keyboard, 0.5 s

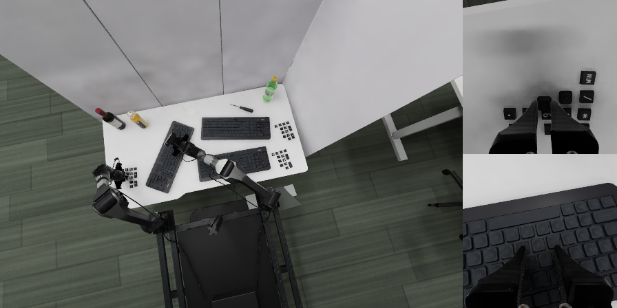R -336 1205 319, -52 79 32, 51 -1 86, 30. L -625 1201 108, 2 100 -5, -13 5 99, 14. Camera 1230, 0 98 21, 100 0 0

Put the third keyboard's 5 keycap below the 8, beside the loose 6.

L> f5 x5
